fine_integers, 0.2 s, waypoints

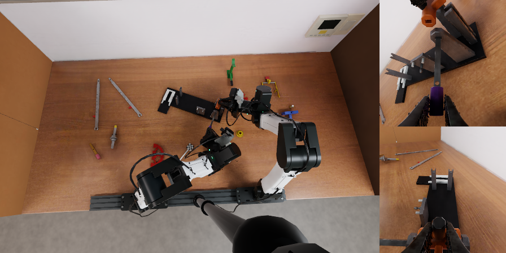R 407 -107 134, 38 88 -27, 92 -39 1, 11. L 289 -52 93, 90 3 -44, -30 -68 -67, 12. Camera 29 56 949, 31 -2 -95, -5 -100 0
40658,-10714,13359,-17382,-11552,-13251,1126,28921,-5232,9255,-21534,9137,-13289,1240

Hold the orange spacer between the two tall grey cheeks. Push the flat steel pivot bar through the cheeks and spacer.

40652,-10709,12607,-17489,-11438,-13091,0,28918,-5228,9255,-21532,9139,-13287,0
